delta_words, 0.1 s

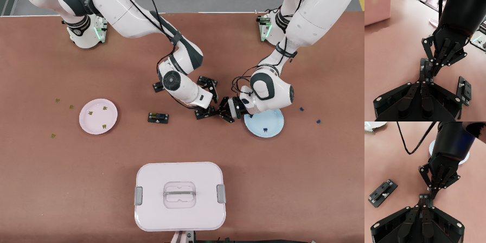R 102 997 441, 45 89 12, 25 0 -97, 3. L 137 1012 415, -74 67 7, -24 -35 91, 0. Camera 1034, -2 94 35, 100 2 0

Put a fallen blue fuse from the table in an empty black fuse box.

R right 2 up 1 tipaway 0 open 22 L right 0 tipaway 0 close 1
